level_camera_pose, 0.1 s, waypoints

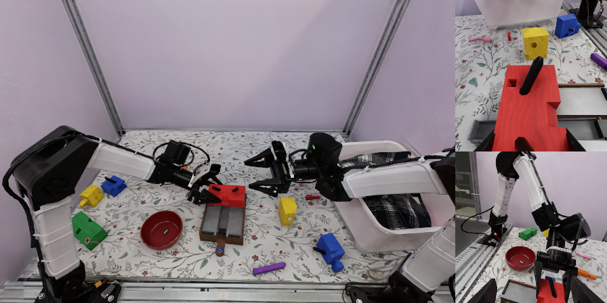R 60 412 398, -100 2 -8, -9 -14 99, 73. L -34 557 454, 89 45 -11, -13 1 -99, 60. Camera 649, 0 64 77, 100 1 0
R515603350400502492491486599073 L492639363589545489487501401060

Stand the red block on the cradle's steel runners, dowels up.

R515603350400502491491485598074 L491640363588545489487500401019
